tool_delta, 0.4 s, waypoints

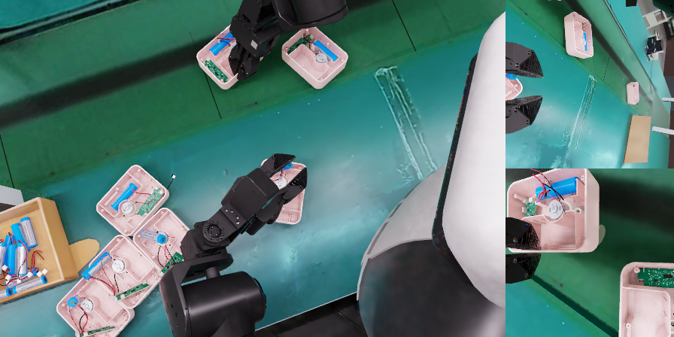R -30 897 375, -25 94 -24, 69 -1 -73, 2. L 80 787 151, 62 53 58, 68 0 -73, 23. Camera 943, 0 98 18, 100 0 0

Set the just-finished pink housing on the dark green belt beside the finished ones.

R503496509500500500498 L500500500500500500501
